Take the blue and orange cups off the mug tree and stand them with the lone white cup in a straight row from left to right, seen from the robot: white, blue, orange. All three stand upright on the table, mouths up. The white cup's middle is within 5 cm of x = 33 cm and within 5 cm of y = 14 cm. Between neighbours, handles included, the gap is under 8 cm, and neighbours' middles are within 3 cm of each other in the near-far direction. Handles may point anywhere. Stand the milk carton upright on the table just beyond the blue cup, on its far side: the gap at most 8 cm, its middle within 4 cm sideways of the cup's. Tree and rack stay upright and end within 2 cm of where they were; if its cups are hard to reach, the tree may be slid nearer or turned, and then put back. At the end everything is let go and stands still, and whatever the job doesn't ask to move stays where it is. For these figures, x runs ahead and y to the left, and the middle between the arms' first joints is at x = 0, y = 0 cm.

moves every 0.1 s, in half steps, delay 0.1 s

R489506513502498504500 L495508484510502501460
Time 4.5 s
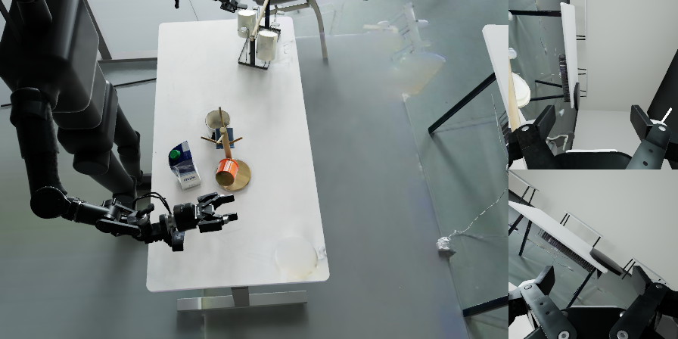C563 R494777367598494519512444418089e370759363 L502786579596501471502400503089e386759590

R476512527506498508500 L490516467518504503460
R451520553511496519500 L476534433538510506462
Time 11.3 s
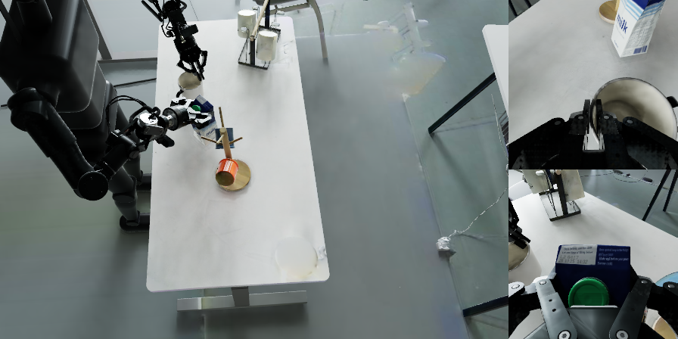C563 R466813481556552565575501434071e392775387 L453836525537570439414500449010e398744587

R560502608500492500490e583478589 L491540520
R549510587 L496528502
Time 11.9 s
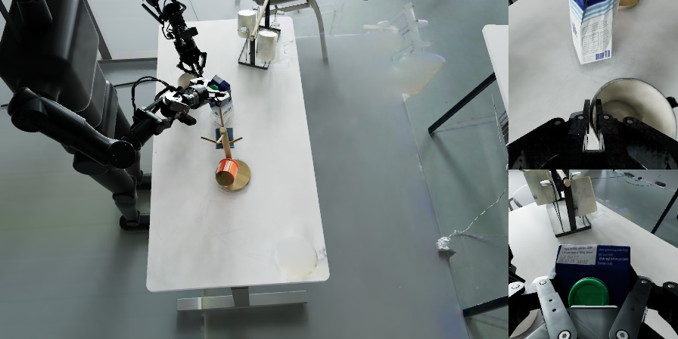C563 R476818500554552567578501437071e405773406 L453841527537571440414500448010e398747586

R500516500e508488498 L496504502
R504504496 L496504502
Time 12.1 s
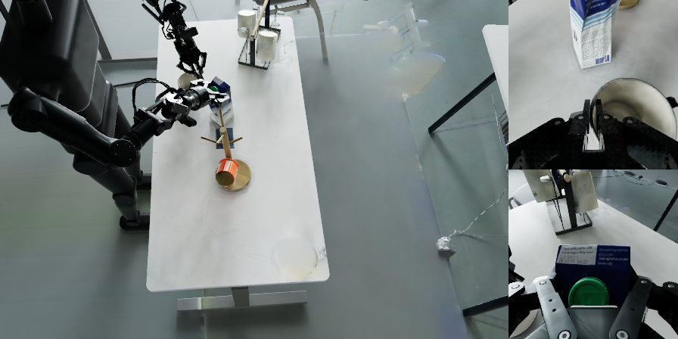C563 R476819501553552567578501437071e406773406 L453841527537571440414500448010e398747586

R504500496 L496504502
R502500496 L496504502
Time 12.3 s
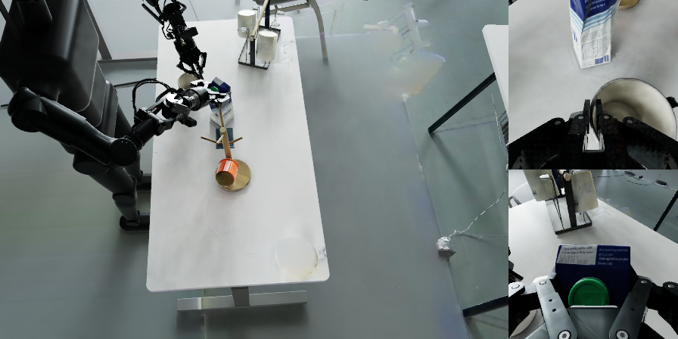C563 R476819501553552567578501437071e406772406 L452841527537571440414500448010e398747586

hold
hold
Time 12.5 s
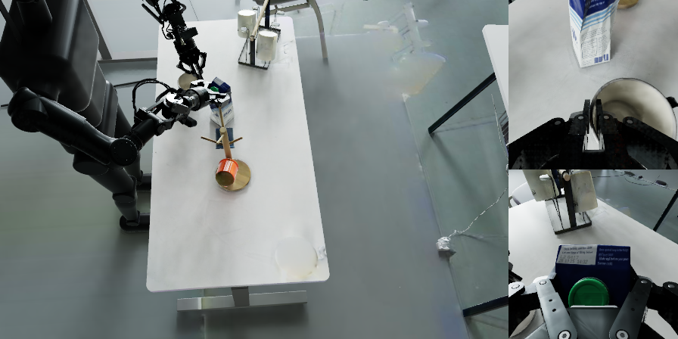C563 R476819500554552567578501437071e406772406 L452841527536571440414500448010e398747586

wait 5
R500500500500498500519 L500500500500502500531
R500500500500498500519 L500500500500502500531
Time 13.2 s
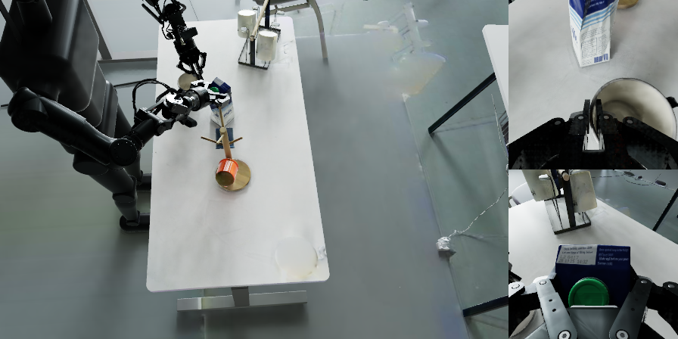C563 R476819500553552567578501437072e406772405 L452841527536571439414500449015e398747586

R496490492500500498516 L498492506500500500524
R491480487 L495486510500500500506
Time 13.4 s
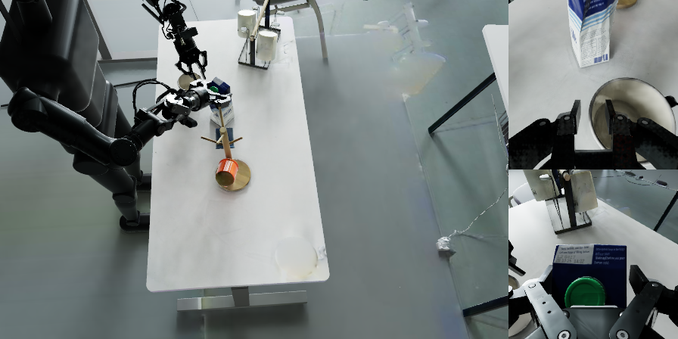C563 R476819500554551567578500437088e406772404 L452841527536571439414499449038e397747587

R480460473 L489466525
R472444460498498500500e497472442 L482448535
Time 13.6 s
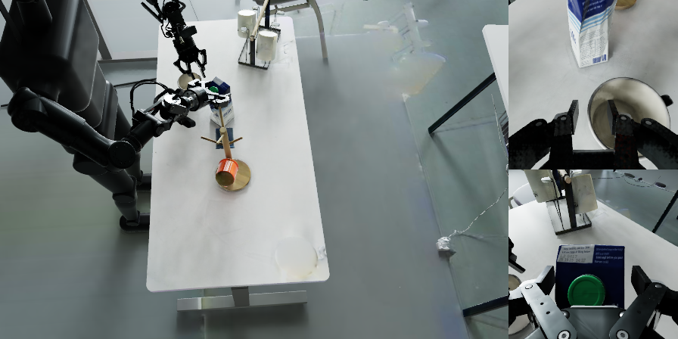C563 R474815498554551567578500437088e405771401 L450839529535571439414499449039e396744589

R463434438493492488500e493456417 L476432535500498498540
R456432421485486475500 L470422528500498498540
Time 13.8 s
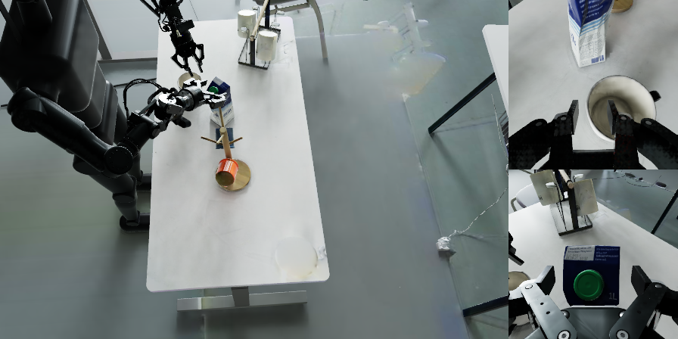C563 R470808492554551568579497439088e404767393 L447832532535571439414499449051e392739592

R450442399478482467500 L473434518500498498537
R448448385474478460500 L481450511502498498518
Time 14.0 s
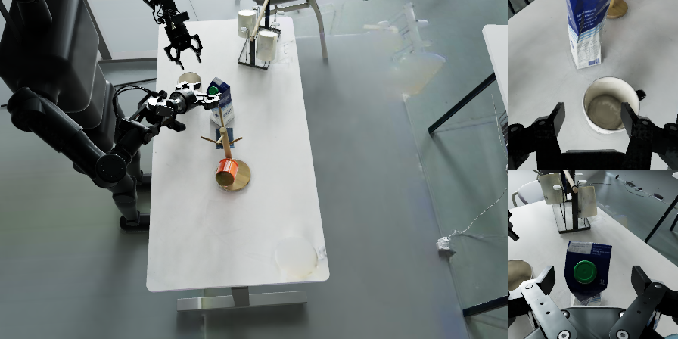C563 R465802483555549568582483445088e401761383 L444825534536570439414499449081e388734595

R455462371474478460500 L492474506502500500507
R462474362476480465500 L500488502
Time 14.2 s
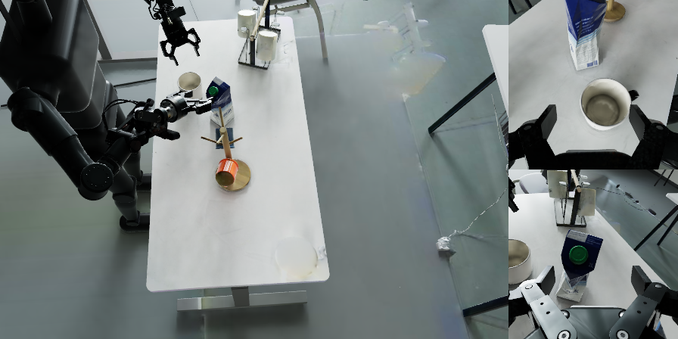C563 R460797471557546569582466455088e394753372 L443822534535571439414499449088e386732596

R480500357476482473500 L504498502
R496518354473482476500 L504500502
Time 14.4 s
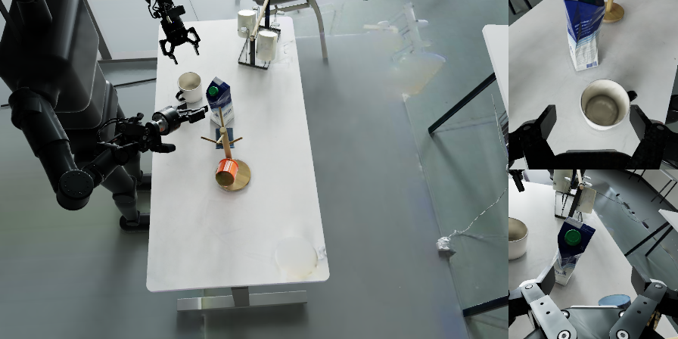C563 R457795458556545570581454464088e386745364 L443822534535571439414499449088e386732596

R522538357473482482500
R536554364471482490500
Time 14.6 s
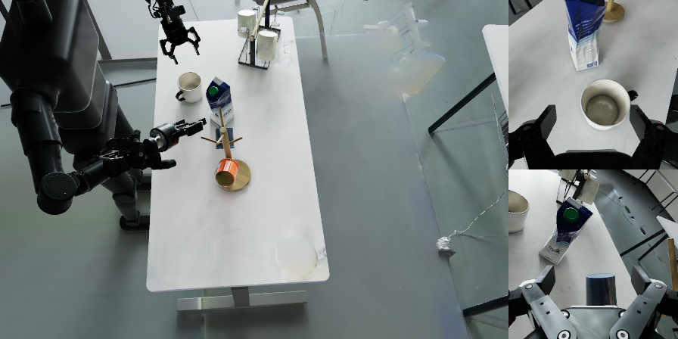C563 R458799444554547570580445475088e381740361 L443822534535571439414499449088e386732596

R553568377468482494500
R564572387468480498500
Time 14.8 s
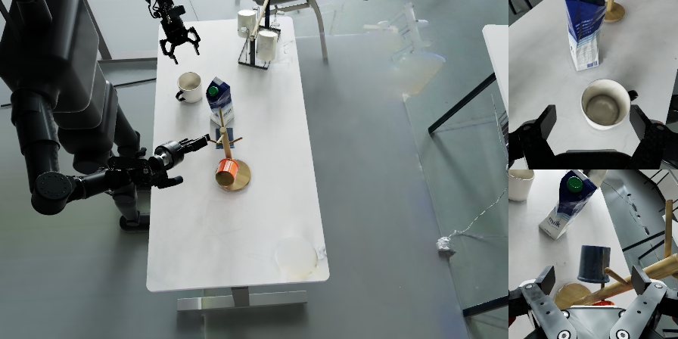C563 R463805431550554568580441487088e382740361 L443822534535571439414499449088e386732596

R569574406468478500500
R573570418468478500500
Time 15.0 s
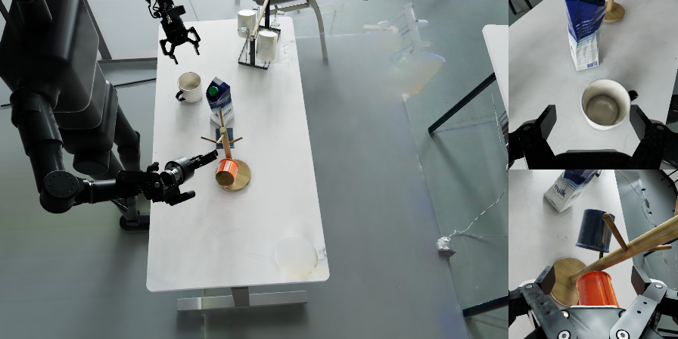C563 R469813420544562565581441501088e388743364 L443822534535571439414499449088e386732596

R557552447478484503500
R542534468486490501500
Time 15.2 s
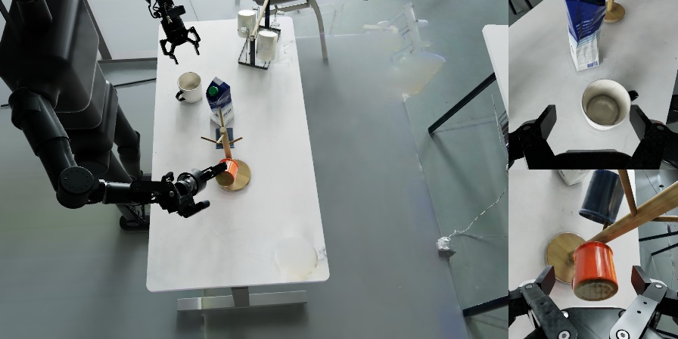C563 R475819414540568562581442511088e394746369 L443822534535571439414500449088e386732596

R519516487492494500500
R506506496
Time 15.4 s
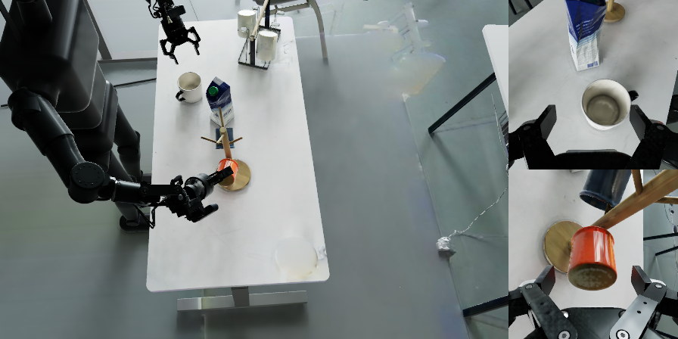C563 R478821412538569561580442515088e397747372 L443822534536571439414500449088e386732596

hold
hold
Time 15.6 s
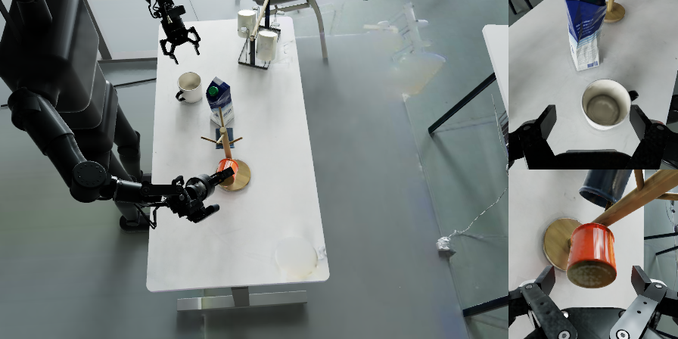C563 R478821412538570561580442515088e398748372 L443822534536571439414500449088e386732596

R506508506
R509516513
R513526523
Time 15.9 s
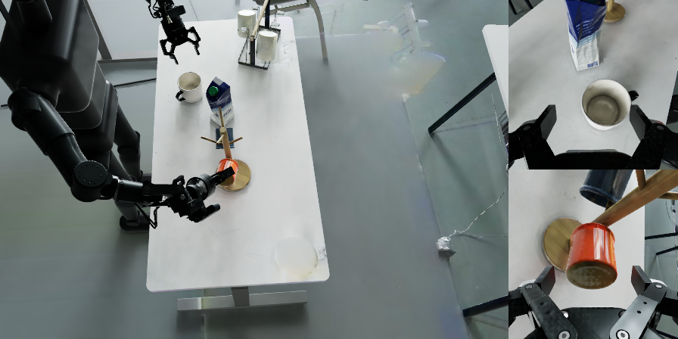C563 R478823413538570561581443515088e399749373 L443822534536571439414500449088e386732596

R516530527
R513526523502500500483
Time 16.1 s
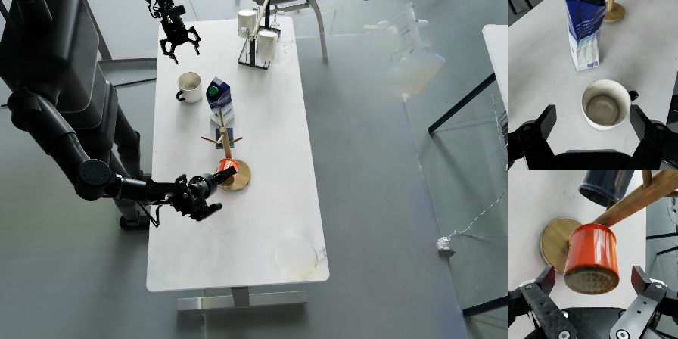C563 R480826416538570560580443515088e401751376 L443822534536571439414500449088e386732596

R509518517502500500483
R506508506500502500477e511494511
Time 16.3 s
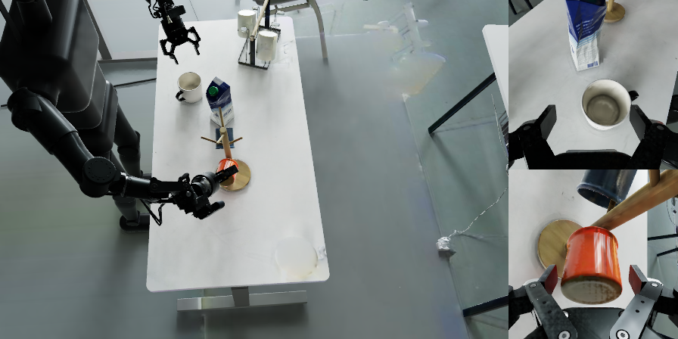C563 R481827418538569561580443515074e402752378 L443822534536571439414500449088e386732596

R502504504500500500486e510488505
R500498496498500500460
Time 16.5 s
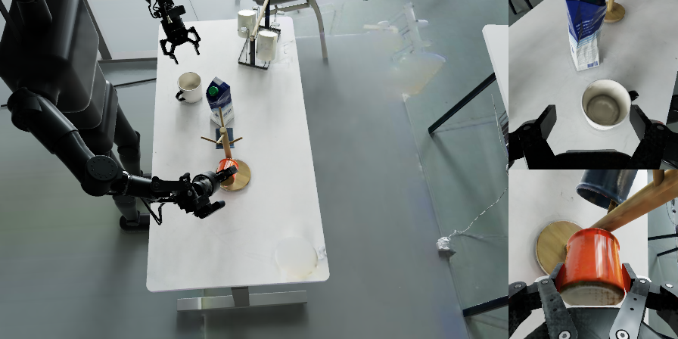C563 R481828418538569561581443515066e403751378 L443822534536571439414500449088e386732596

R502494496500502500460
R499482484500504500460
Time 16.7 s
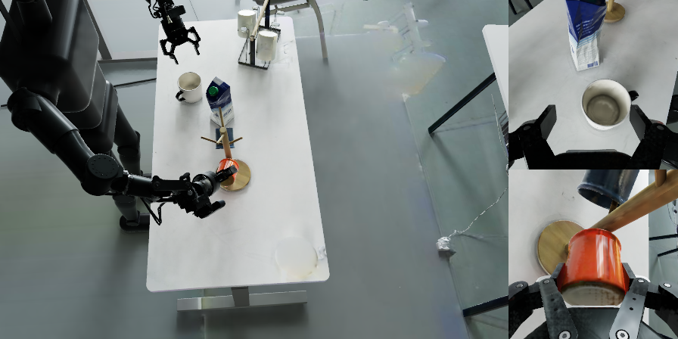C563 R481828418538570561581443515066e403750378 L443822534536571439414500449088e386732596

R493474474502504498460
R490464457502508498490
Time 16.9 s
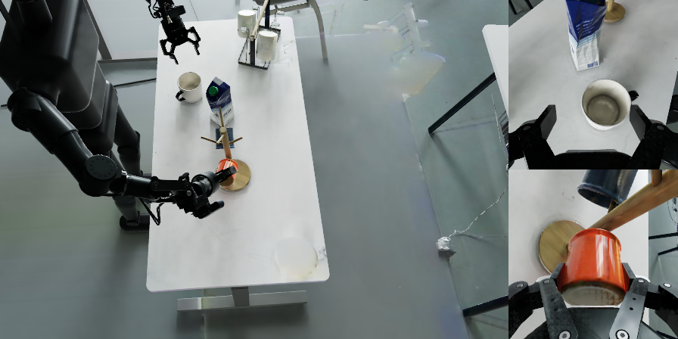C563 R480826416539570560581443514066e401749376 L443822534536571439414500449088e386732596

R487460449504510498490
R485458445504510496490
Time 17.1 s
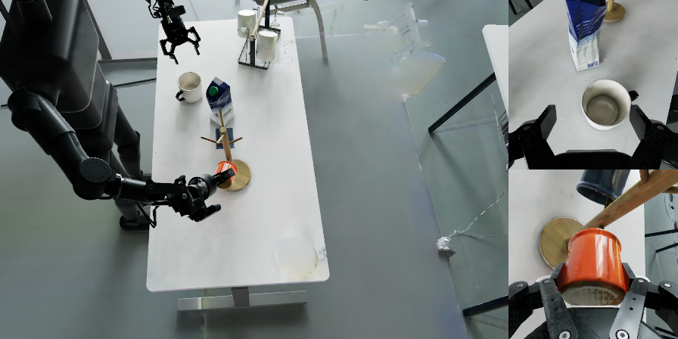C563 R479822411541569560581442511066e398746372 L443822534536571439414500449088e386732596

R483462447502510496490
R488470461502508498490e477468477
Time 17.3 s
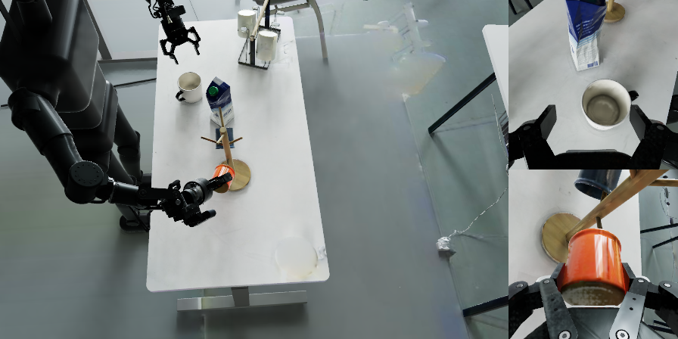C563 R477818406543568559581442508066e395743369 L443822534536571439414500449088e386732596

R493478474502506498490e489474487
R499488488
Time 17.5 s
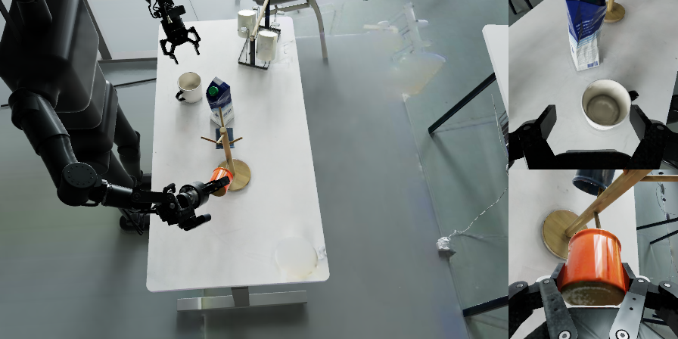C563 R476817403545568559581441506066e393741367 L443822534536571439414500449088e386732596

R502492496
R504494500
